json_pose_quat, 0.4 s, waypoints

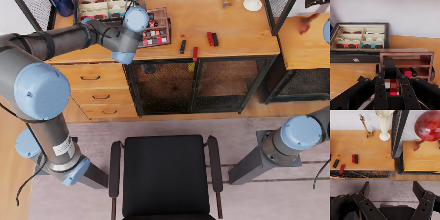R 375 -529 421, 48 1 -87, 2 -100 0, 87. L 539 106 222, 70 8 -71, 12 -99 0, 23. Camera -280 -5 1078, 40 1 -91, -3 -100 -2
{"right": {"position": [0.375, -0.529, 0.421], "rotation": [0.004, -0.968, -0.008, -0.250], "gripper": 0.087}, "left": {"position": [0.539, 0.106, 0.222], "rotation": [0.023, -0.923, -0.055, -0.381], "gripper": 0.023}}

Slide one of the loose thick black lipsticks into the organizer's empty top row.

{"left": {"position": [0.555, 0.110, 0.208], "rotation": [0.024, -0.922, -0.055, -0.383], "gripper": 0.000}}
